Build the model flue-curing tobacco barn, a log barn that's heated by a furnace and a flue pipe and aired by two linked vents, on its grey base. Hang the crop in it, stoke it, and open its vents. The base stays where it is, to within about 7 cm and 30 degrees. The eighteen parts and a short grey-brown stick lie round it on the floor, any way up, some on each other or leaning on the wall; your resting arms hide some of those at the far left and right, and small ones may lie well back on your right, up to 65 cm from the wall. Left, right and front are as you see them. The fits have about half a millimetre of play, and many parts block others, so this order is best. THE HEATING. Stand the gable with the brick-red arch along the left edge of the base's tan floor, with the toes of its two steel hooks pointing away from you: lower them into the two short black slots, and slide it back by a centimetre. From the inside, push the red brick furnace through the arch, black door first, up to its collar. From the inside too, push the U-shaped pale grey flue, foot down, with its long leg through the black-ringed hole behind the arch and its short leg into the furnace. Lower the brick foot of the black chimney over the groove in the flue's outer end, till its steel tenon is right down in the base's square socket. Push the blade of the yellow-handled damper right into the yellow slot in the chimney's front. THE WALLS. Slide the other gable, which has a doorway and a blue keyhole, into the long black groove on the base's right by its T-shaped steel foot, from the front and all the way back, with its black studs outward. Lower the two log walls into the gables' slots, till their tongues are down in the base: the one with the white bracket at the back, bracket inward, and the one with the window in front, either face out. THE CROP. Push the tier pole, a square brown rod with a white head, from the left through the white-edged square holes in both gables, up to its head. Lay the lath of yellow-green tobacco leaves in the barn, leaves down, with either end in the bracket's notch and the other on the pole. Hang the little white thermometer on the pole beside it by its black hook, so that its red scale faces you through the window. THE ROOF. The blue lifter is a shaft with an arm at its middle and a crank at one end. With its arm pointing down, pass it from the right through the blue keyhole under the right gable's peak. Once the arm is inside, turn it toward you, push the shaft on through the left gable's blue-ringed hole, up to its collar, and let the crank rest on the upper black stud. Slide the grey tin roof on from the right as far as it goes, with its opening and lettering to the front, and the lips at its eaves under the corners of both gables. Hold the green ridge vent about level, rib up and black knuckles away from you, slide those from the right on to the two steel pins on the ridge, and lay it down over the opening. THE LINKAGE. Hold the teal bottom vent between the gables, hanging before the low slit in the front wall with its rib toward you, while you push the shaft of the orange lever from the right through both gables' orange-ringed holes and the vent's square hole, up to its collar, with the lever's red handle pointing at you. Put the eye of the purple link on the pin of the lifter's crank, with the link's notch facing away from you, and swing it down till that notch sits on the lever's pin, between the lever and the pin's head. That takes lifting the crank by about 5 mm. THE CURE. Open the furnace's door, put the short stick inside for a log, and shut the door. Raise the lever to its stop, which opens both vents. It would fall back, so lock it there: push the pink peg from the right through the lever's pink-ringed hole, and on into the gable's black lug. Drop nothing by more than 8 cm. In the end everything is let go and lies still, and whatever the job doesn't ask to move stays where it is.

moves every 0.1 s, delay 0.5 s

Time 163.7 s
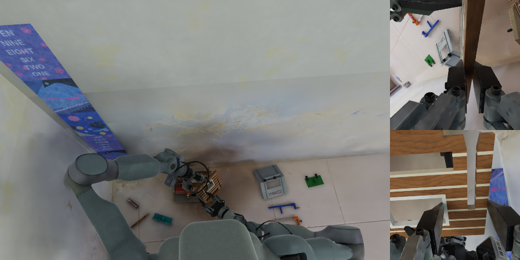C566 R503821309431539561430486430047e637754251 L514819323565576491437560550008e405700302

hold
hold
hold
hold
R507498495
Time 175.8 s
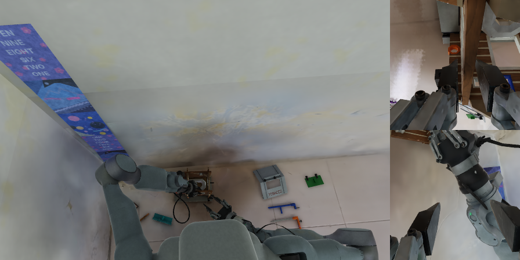C566 R510817302431538561430485430056e642745248 L505868320550586501498500600021e421725311

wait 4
L494489500
L488478500
L483473500
L483474498500500501500
L476485489498497505515
L470494482497494508515
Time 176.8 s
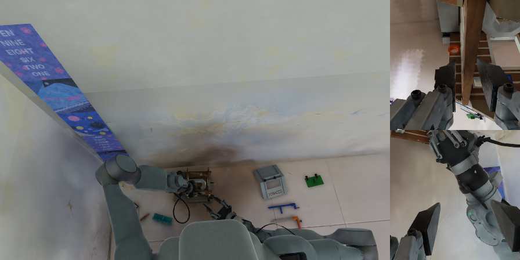C566 R510817302431538561430485430056e642745248 L505867319551586501498500600022e420723310

L468499477496493509511
L481499486497496505500
L482499487498496505500
L473501483497494507500
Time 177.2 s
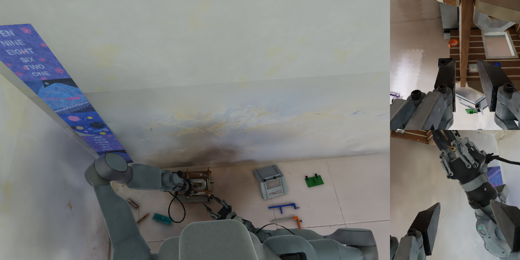C566 R510817302431538561430485430056e642745248 L497858319548588502496500600027e414715308

L468502477496493509500e485497490
L479501486497495506500
L483500486497496505500
L475501483497494507500
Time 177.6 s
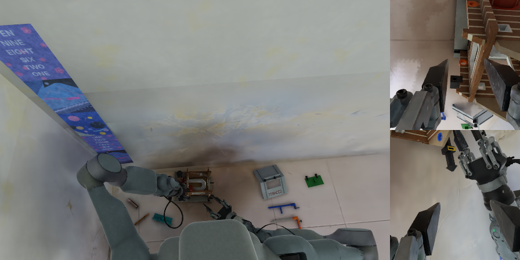C566 R510817302431538561430485430056e642745248 L487858313539592503487502599037e410712306

L469502478497493509500
L479501484497495506500
L481500485497496505500
L472501484497494508500
